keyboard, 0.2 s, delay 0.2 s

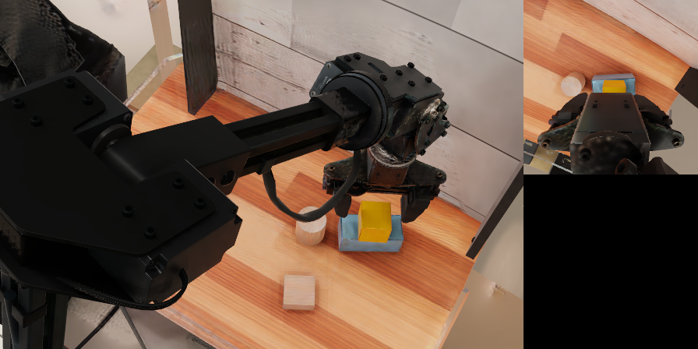R 103 549 290, 0 100 2, 100 0 -7, 52. Camera 631, 0 86 50, 100 0 0

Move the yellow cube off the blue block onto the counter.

> s1
